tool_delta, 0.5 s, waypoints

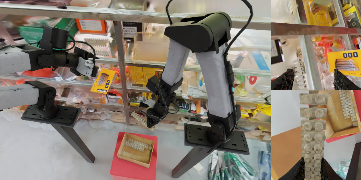R 70 661 315, -37 87 -34, 57 50 65, 21. L -175 446 498, 60 62 51, -32 77 -56, 50. Camera 1243, 0 78 62, 100 0 0

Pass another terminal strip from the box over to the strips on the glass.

R538451411530508516486 L581511527484525515500
